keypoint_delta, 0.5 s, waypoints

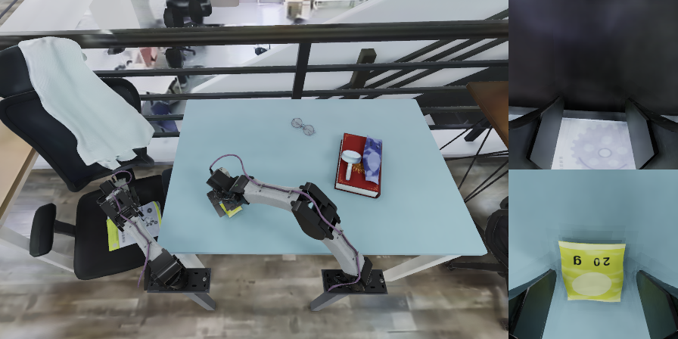R -101 951 458, -26 88 40, 82 -1 57, 86. L -658 1264 604, -18 87 46, 93 0 38, 66. Camera 974, -1 84 55, 100 1 0

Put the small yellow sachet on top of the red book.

R500500499493497500501499504 L503500501496500495505501497
